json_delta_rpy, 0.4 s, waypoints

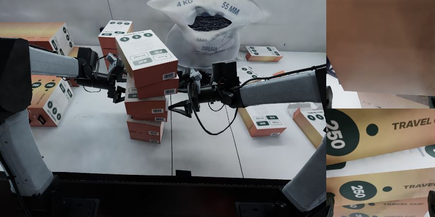R 340 -18 142, 13 94 -31, 99 -14 -2, 98. L 401 138 136, 14 -94 -31, -99 -16 4, 98. Camera -77 21 552, 66 0 -75, 2 -100 2

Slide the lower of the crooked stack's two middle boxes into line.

{"right": {"position": {"x": -20.2, "y": 31.1, "z": 25.0}, "rotation": {"roll": 2.7, "pitch": -3.0, "yaw": 1.7}}, "left": {"position": {"x": -28.7, "y": -10.5, "z": 8.4}, "rotation": {"roll": -3.5, "pitch": 2.8, "yaw": -3.3}}}
